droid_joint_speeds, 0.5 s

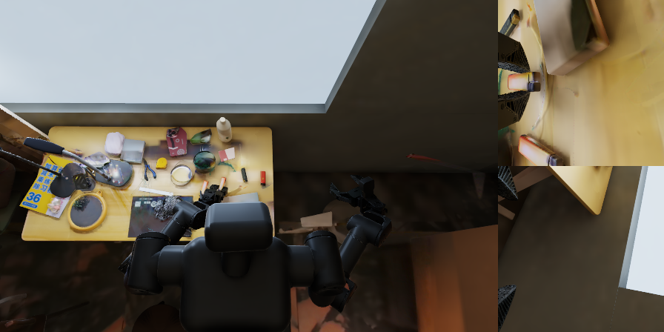R joints 16 -9 -41 -110 12 27 67, 372 -444 174, 75 31 -59, 38 -92 -1, 95. L joints 7 25 -29 -109 -139 -45 -28, 370 100 19, 57 -19 -80, 24 97 -7, 22. Camera 7 -22 1380, 33 -1 -94, 0 -100 1

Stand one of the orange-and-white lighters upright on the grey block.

[0.00, 0.00, 0.00, 0.00, 0.00, 0.00, 0.00, 0.00, -0.02, -0.03, 0.53, -0.02, 0.78, -0.40, 0.11, 0.91]
